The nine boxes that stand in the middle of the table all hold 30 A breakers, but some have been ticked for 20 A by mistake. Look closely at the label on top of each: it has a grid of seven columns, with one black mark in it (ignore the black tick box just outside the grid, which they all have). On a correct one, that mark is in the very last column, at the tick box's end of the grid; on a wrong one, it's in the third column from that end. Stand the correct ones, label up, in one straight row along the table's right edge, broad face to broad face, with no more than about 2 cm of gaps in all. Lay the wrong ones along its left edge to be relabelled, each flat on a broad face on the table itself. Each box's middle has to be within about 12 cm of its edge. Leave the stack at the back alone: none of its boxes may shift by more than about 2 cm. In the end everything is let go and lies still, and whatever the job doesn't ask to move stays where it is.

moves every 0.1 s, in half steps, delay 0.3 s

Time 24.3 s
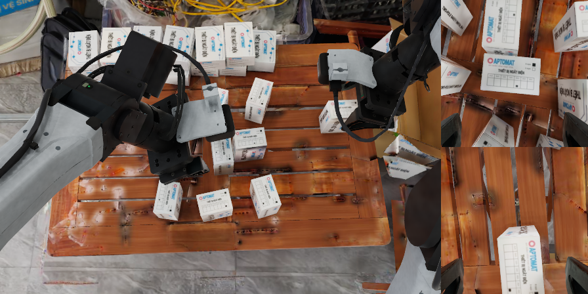C571 R555659318464593493502509600077 L495655299549587507520497402077

L532466499505508485500
L532464499505508485500
L530462500505508485500
L529464498505508485500
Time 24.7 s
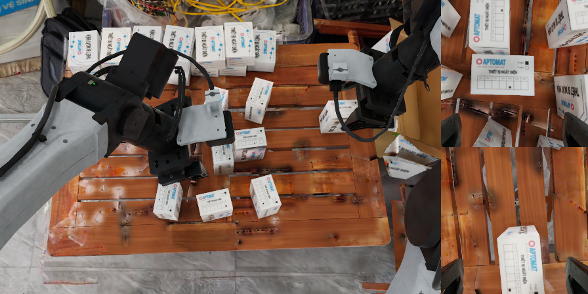C571 R555658318464593493502509600077 L495657298550587504515496401077

L529464498505506485500
L529464498505506485500
L529464498504506486500
L528464496504506486500
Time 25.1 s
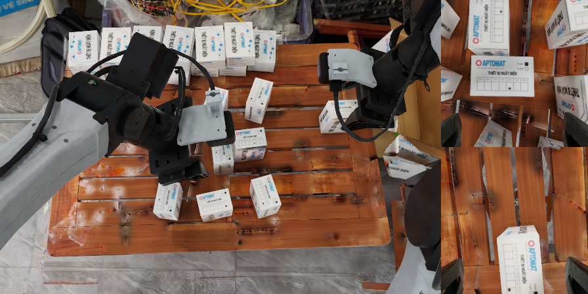C571 R555658318464593493502509600077 L496657298550586504514496401077

L529464498504506488500
L527464499504506488500
L527464499504506488500
L527464499504506488500
L527464499504506488500
L500500500500500500500
L500500500
hold
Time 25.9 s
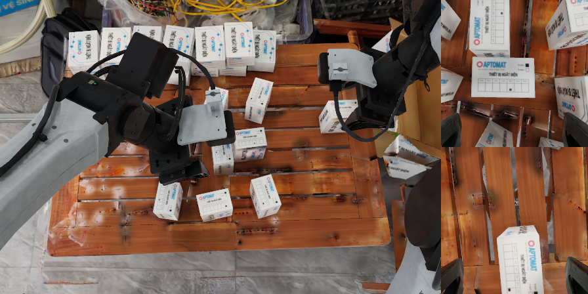C571 R555658318464593493502509600077 L496657298551586504514496401077

hold
hold
hold
L510516499501502497500
